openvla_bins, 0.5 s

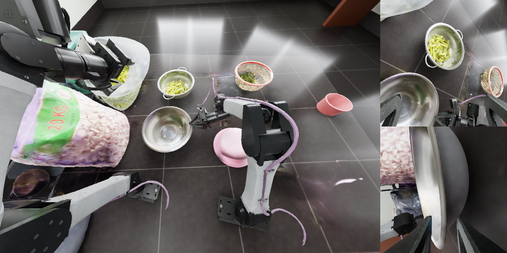R 13 -12 596, -90 30 31, 41 36 84, 27. L -219 -180 366, 19 -35 92, 69 -61 -37, 86. Camera 604, -3 -45 -89

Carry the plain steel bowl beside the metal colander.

128 128 128 128 128 128 0 128 128 128 128 128 128 245
